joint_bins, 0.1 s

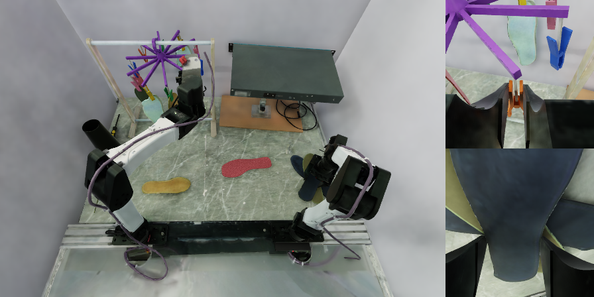R joints -28 91 48 -38 3 8, 216 -424 21, 11 -12 -99, -59 -81 3, 58. L joints -37 99 87 11 -49 0, 478 112 353, 98 21 -1, 21 -98 0, 14. Camera -123 6 856, 52 -3 -85, -2 -100 2

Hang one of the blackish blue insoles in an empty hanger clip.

129 126 129 125 128 129 52 129 126 126 128 131 128 0
